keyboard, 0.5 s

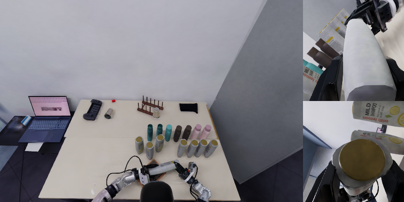R 154 876 322, -71 -25 66, -9 96 26, 43. L 51 880 291, 96 3 27, 18 67 -72, 39. Camera 1009, 1 72 69, 100 -2 0

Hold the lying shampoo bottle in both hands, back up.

R> d1 r1 z21 L> r1 x24
